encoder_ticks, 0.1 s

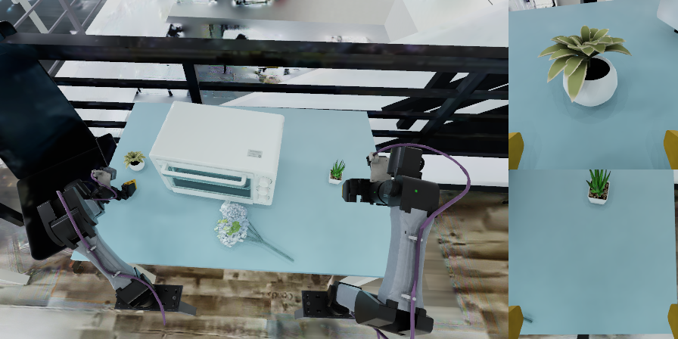R joints -13 76 97 -84 -5 -11, 270 -352 312, 47 -1 -88, -1 -100 0, 93. L joints 42 125 59 32 57 30, 433 513 44, 89 -33 -31, -34 -94 0, 93. Camera -83 -32 979, 53 1 -85, 4 -100 1
1905,2916,3151,1098,1986,1927,93,2528,3471,2714,2407,2700,2395,93

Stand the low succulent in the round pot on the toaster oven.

1905,2916,3151,1098,1986,1927,93,2525,3483,2730,2418,2712,2384,93
